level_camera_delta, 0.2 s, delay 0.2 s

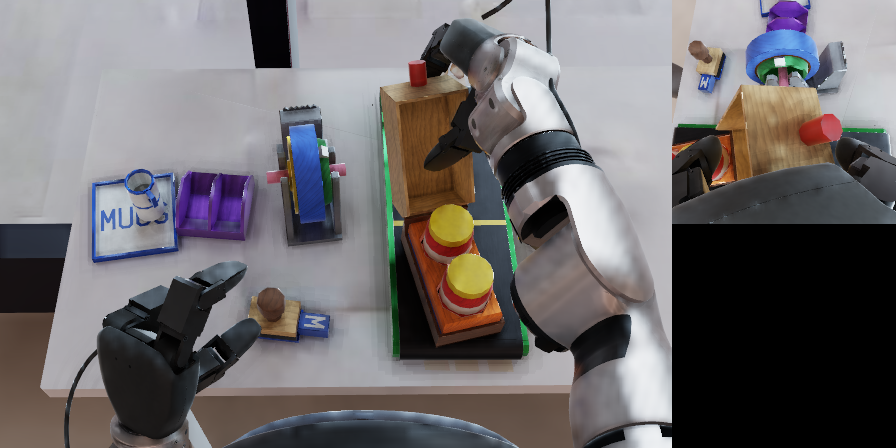R 84 560 445, -51 85 -12, -5 11 99, 90, tips -17 22 127, -19 124 125, -47 34 57. L -75 555 252, 80 8 60, -5 -98 20, 68, tips 32 37 121, 33 116 127, 51 33 44. Camera 694, 0 86 51, 100 0 0

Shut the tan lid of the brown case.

R498499499498500500505t500501500i500500500 L500500500500500500506t500500500i500500500
